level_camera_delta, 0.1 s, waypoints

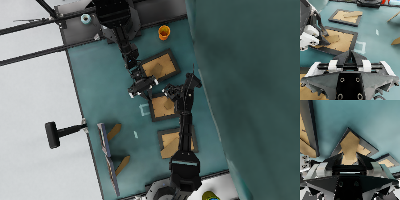R 117 914 35, -15 98 -15, 74 1 -67, 46. L -2 914 46, 41 53 -74, -88 0 -48, 6. Camera 940, 0 100 4, 100 0 0

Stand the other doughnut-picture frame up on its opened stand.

R493474493536500459454 L501510505504500502499
